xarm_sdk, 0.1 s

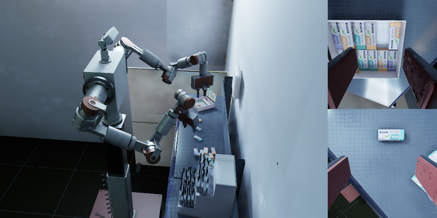R 501 -80 112, 22 26 -94, 78 -63 1, 66. L 568 306 111, 0 0 -100, -88 -48 0, 45. Camera 496 -1561 1259, -8 82 -56, 99 10 0
right.set_servo_cartesian([501.0, -79.7, 111.6, 179.6, -20.0, 51.3])
right.set_gripper_position(670)
left.set_servo_cartesian([567.8, 305.5, 111.3, -179.7, 0.1, -61.1])
left.set_gripper_position(457)

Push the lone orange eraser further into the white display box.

finish()
